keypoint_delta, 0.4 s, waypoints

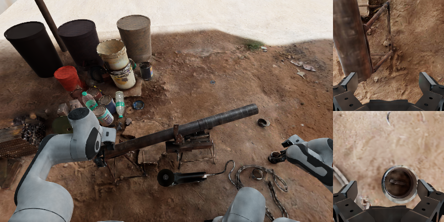R 639 1023 471, -22 93 29, 85 5 52, 85. L -315 792 376, -2 100 0, 10 0 -100, 85. Camera 1098, -2 77 63, 100 3 0

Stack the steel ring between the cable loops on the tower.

R376515388508503514501493509
